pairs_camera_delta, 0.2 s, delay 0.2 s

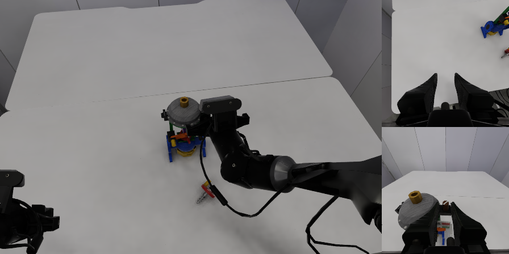R 45 -47 658, -23 -58 78, 97 -18 16, 23. L -295 168 515, 0 13 99, 100 1 0, 36. Camera 688, 0 -60 -80

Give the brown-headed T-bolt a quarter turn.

R: position x=+0 y=-2 z=-1 rotation rx=+0.2 ry=+0.2 rz=+0.2 grip=-3 | L: position x=+0 y=+0 z=+0 rotation rx=+0.0 ry=+0.0 rz=+0.1 grip=+1
